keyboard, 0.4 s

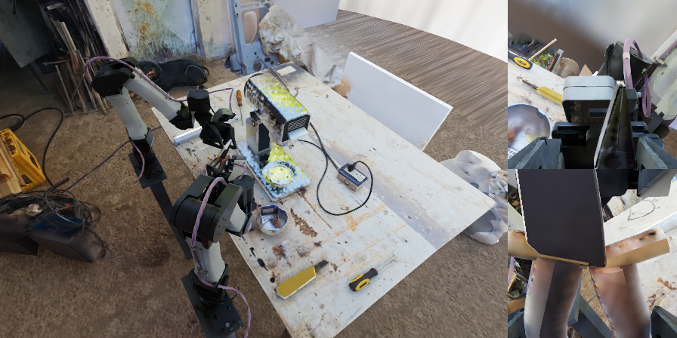R -120 664 566, -54 2 84, 72 52 46, 65. L -85 594 601, 54 1 -84, -72 -50 -47, 47. Camera 841, 0 76 65, 100 0 0

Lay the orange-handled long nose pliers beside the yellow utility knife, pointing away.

R> d53 s61 k5 e15 l3 x41 L> a8 f21 w93 k2 q17 j11
